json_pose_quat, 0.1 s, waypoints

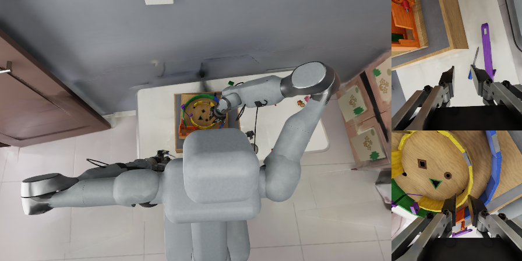R 375 -58 173, -4 25 -97, -77 -62 -13, 21. L 212 202 115, 43 -28 -86, -86 16 -48, 26. Camera -43 50 1316, 31 -1 -95, -5 -100 0
{"right": {"position": [0.375, -0.058, 0.173], "rotation": [0.107, -0.898, 0.421, 0.070], "gripper": 0.021}, "left": {"position": [0.212, 0.202, 0.115], "rotation": [0.086, -0.597, 0.757, -0.251], "gripper": 0.026}}

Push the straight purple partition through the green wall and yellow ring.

{"right": {"position": [0.371, -0.044, 0.179], "rotation": [0.129, -0.918, 0.372, 0.038], "gripper": 0.022}, "left": {"position": [0.210, 0.213, 0.111], "rotation": [0.067, -0.613, 0.764, -0.189]}}
